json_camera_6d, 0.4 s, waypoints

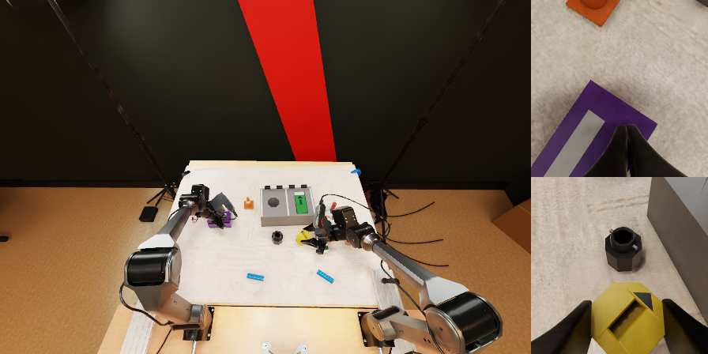R 155 226 810, -71 26 65, 27 -75 61, 46. L -179 176 908, 37 38 85, 60 60 -53, 0. Camera 876, -3 -63 -77
{"right": {"position": [0.155, 0.226, 0.810], "rotation": [-0.643, -0.611, -0.461, 0.274, -0.746, 0.607], "gripper": 0.046}, "left": {"position": [-0.179, 0.176, 0.908], "rotation": [0.710, -0.704, 0.005, 0.600, 0.602, -0.527], "gripper": 0.000}}

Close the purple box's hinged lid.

{"right": {"position": [0.155, 0.226, 0.810], "rotation": [-0.643, -0.611, -0.461, 0.274, -0.746, 0.607], "gripper": 0.000}, "left": {"position": [-0.180, 0.187, 0.914], "rotation": [0.710, -0.704, 0.005, 0.602, 0.602, -0.525], "gripper": 0.000}}
